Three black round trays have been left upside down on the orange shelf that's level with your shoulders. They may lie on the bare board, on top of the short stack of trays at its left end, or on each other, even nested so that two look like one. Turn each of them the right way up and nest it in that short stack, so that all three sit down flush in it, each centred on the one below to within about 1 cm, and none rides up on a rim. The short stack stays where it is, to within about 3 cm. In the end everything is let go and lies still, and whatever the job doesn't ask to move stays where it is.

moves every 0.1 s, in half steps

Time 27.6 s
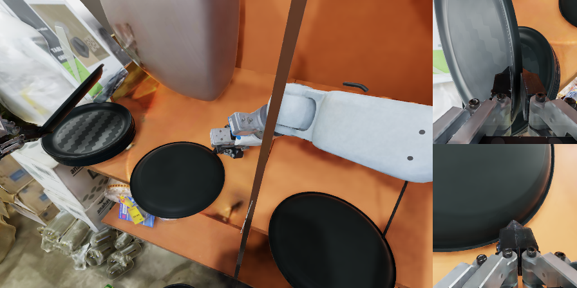C545 R495625365447578534482451585000e591541274 L404588350541550577544563436007e371610224

R493510484498498498500 L503520507501496539494
R493510484 L505522507499498538494
R492512486 L504526509499498536494
R494512487 L502526509499496536494
R496512487 L502526509499498535494
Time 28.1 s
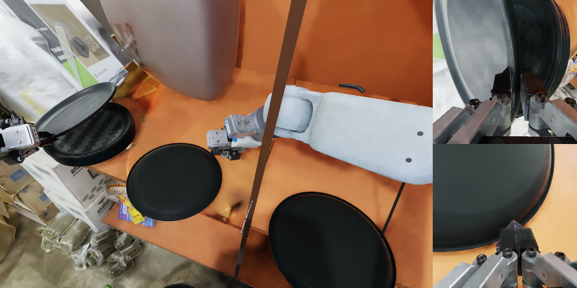C545 R494625364447578534481450585000e590541273 L402598354517561577523574436007e371607226

R496510487 L507522507499500528494
R496510489 L503518505499498524494e502482498
R498512489 L506512503500498518494e501480494
R500512490 L502506500501500515494
R500512492 L500504500500500512494
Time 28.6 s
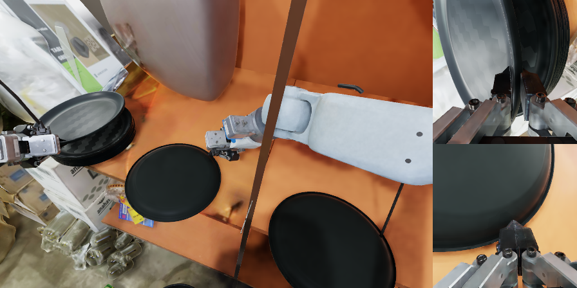C545 R493625364447578534481450585000e590540273 L402604356505564576511576436007e371604227

R500510490 L500502502500498512494
R500510490 L504502503500498512494
R500512490 L504504501500500510494
R500512492 L502500498501500506494e502488492
R502510492 L502494498e500488492
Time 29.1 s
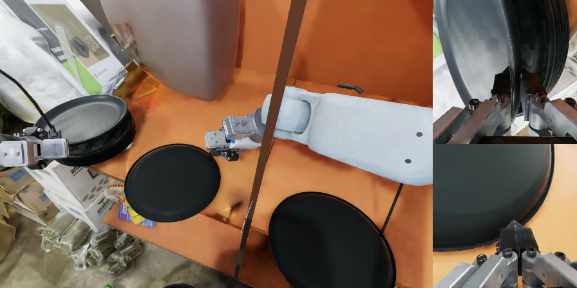C545 R493625363447578534481450585000e590540273 L402607357498565576505576435007e372603228

R502510492 L501490496
R502512492 L499488496
R502512492 L499488496
R502510492 L499488496
R502510492 L501488496
R502512492 L501488496
R502512492 L501492496
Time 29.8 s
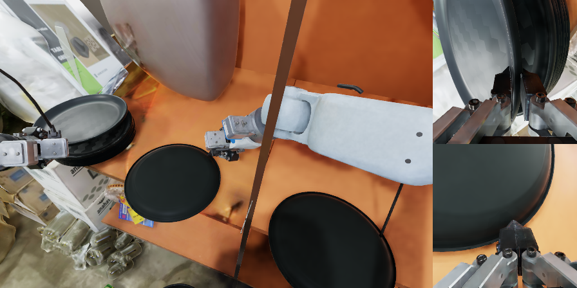C545 R493625363447578534481450585000e590540273 L402607357498565576504576435007e372602227

R502510492 L501492496
R502510492 L501492496
R502512492 L501492496
R502512492 L501492496
R502510492 L500496498
R502510492
R502512492
R502512492
R518486500 L500504500502500502494
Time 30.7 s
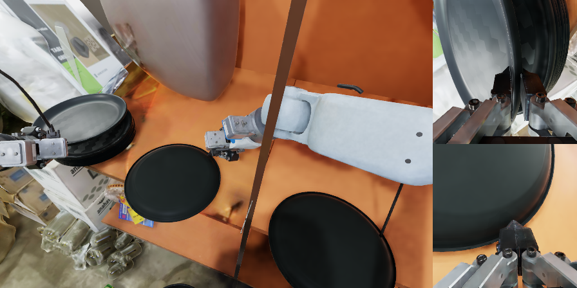C545 R493625363447578534481450585000e590540273 L402606357498565576505576435007e372602227

R533462508 L500510502
R540442522 L500516502
R527460519 L498512502
R539478508500506502500 L498512502500500502494
R562486498498508502500 L500514502
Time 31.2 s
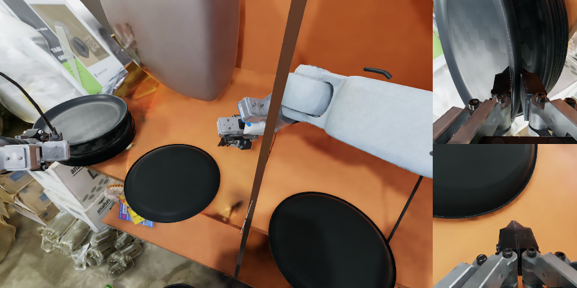C545 R502616365448579533482452586000e594541269 L402608357497564577504577436007e371603226

R576482497500510502500 L500518500499500504494
R545490497 L500512502e500492492
R544492494498506500500 L500512502e500492492
R561492490498508500500 L498512500502500502494
R575488492500510502500 L500516500
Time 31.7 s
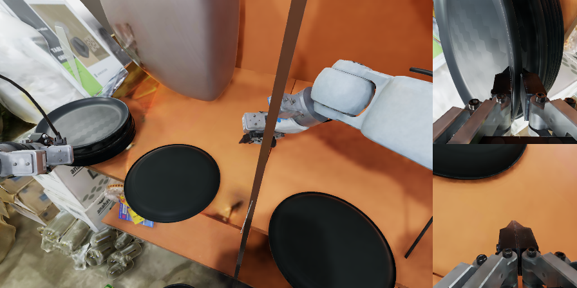C545 R517613364449578536488452587000e603543262 L402611357496563577502577437007e371603225

R573490490500510502500 L500518502499500504494
R575490490498510502500 L500518502
R567492491498508502500 L500516502
R567492491500510502500 L500512502500500502514
R572492486500510502500 L498506502500500502512
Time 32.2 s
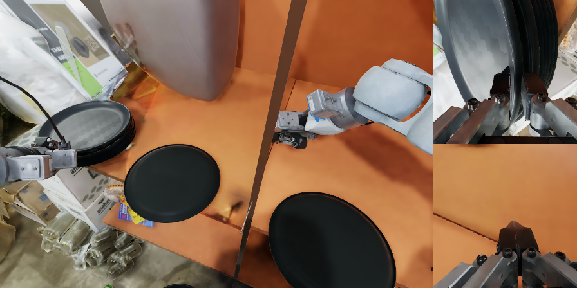C545 R532610362451578539496453588000e612546253 L402614357495563577501577437009e371603224

R562494488500508502500 L500504500500500502509
R562494488498508502500 L499500494
R569496483498510502500 L500496488
R557496489500508502500 L500494488
R556498484500508502500 L502494490
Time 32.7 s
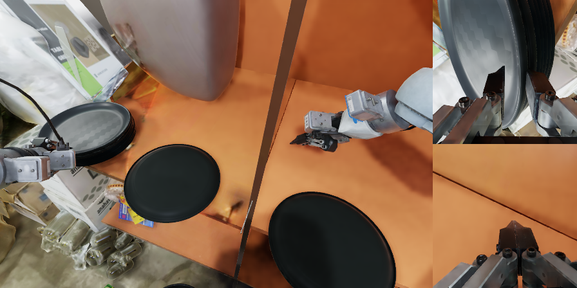C545 R550608358453577543504453588000e620551243 L402613356494563577500577437018e371603224

R565498482498508502500 L500492488
R550498485498506502500 L500492490
R549498487500508502500 L501498496484500499500
R563498482500510502500 L502504502468500498500
R543500486500506502500 L500496508480500498500e515452538
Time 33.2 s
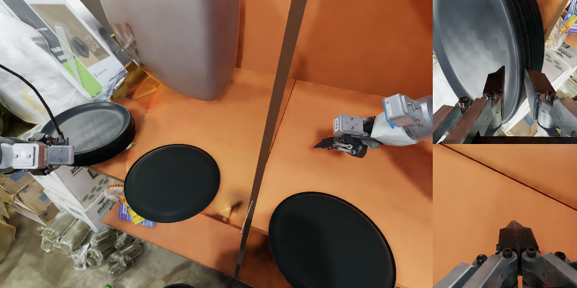C545 R564607354454577545510454588000e625556235 L403612354496573569500569427018e373598230

R542502484500506502500 L494496509480498498500e518446532
R555504478498508502500 L491502504467498500500
R564502476500508502500 L496500509462500499500
R561502477500508502500 L492498509462498499500
R555502478500508502500 L489492502480496500500
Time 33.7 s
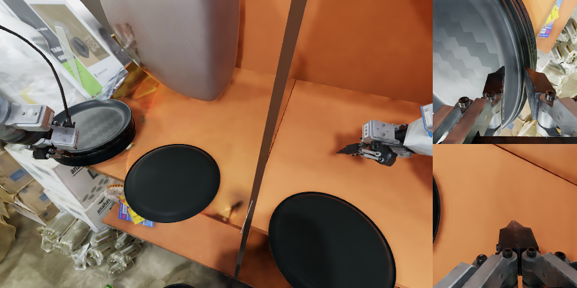C545 R577607349456576548517455588000e628561226 L404612355498589546501546411018e381581240

R553504480500508502500 L479484492495494503500
R551504479500506502500 L490486478e503472472
R549502479498506502500 L498482471e505470466
R546500483498508500500 L496476467512500502500
R545500486500506500500 L499476465522500502500
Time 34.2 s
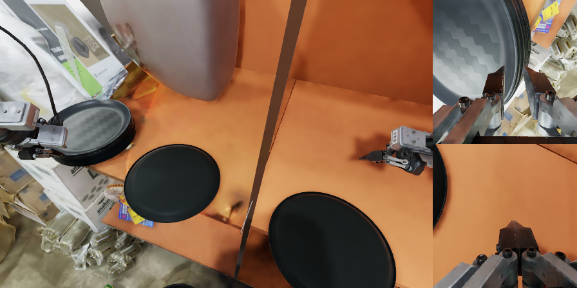C545 R589607344458576549522456587000e629564219 L402607349496586550503551414018e381575232

R526502491 L501488474512500500500
R522502492500504500500 L508488479510502500500e495496454
R520504490 L504486478514500501500e493498444
R522504490500502500500 L497486473514498501500
R513504494 L501496484508500502500
